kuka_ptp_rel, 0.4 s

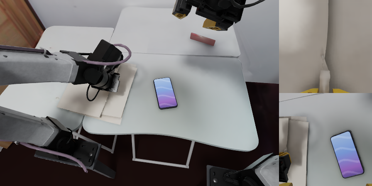R joints 40 87 108 -79 5 44, 271 -64 326, 46 29 -84, 0 -95 -33, 52. L joints -26 77 33 -22 -16 -19, 266 198 35, 48 9 -87, -3 -99 -12, 9. Camera -77 -30 554, 51 17 -84, 20 -98 -8

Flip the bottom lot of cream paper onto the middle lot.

R: GRIP(51.4)
L: PTP_REL {A1 0.07, A2 0.01, A3 -0.10, A4 0.15, A5 0.00, A6 0.06}
L: GRIP(0.0)
